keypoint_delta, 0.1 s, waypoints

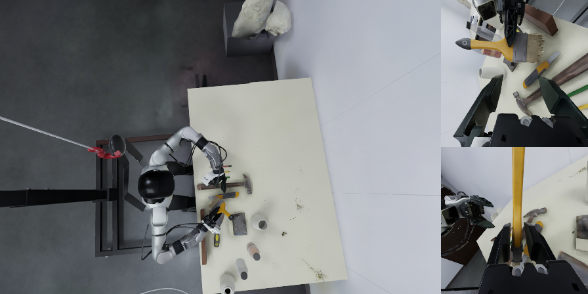R 8 1225 -99, 67 4 74, 56 63 -54, 20. L 10 1202 5, 15 59 -80, -56 71 42, 58. Camera 1360, 1 98 19, 100 -1 0

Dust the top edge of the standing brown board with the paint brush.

R468486475527490474505464494 L487527483472486488506498500
